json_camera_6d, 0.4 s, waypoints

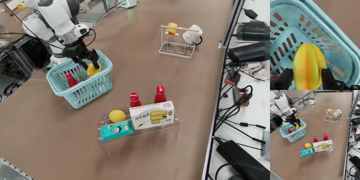R -236 -122 884, 29 61 73, 94 -3 -34, 50. Camera 727, -11 -65 -75
{"arm": {"position": [-0.236, -0.122, 0.884], "rotation": [0.189, -0.788, 0.586, 0.938, -0.032, -0.345], "gripper": 0.050}}

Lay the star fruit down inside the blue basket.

{"arm": {"position": [-0.235, -0.102, 0.920], "rotation": [0.126, -0.796, 0.592, 0.951, -0.072, -0.300], "gripper": 0.011}}
